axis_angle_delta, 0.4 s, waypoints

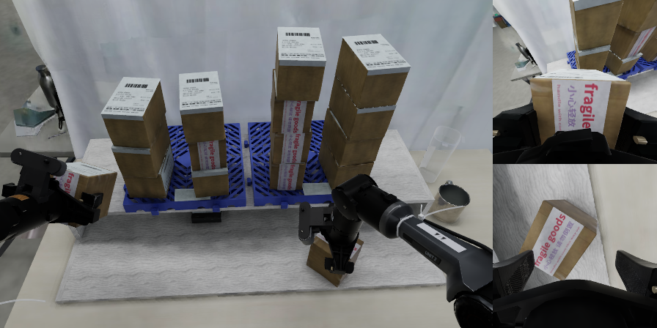R 284 -205 154, 16 -8 -98, -96 21 -17, 99. L 302 306 325, 79 -14 -60, -27 -95 -13, 77. Camera -131 0 828, 71 -1 -71, -2 -100 0

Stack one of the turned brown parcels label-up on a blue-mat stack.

right position: 0.7 0.0 -0.2; rotation: 0.43 0.19 -0.88 13.8; gripper: 10.0
left position: 1.0 -0.5 8.0; rotation: -0.21 -0.97 0.12 15.9; gripper: 6.0
